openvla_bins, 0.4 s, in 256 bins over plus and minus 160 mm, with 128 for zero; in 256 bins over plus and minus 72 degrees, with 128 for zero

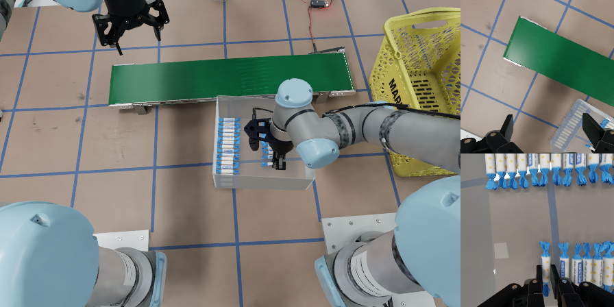R 139 28 941, 0 52 86, 5 -86 52, 15. L -206 -245 708, -4 41 91, 88 -42 23, 89. Camera 897, -1 -39 -92

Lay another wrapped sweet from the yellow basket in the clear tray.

128 123 117 128 128 128 76 128 128 128 128 128 128 255
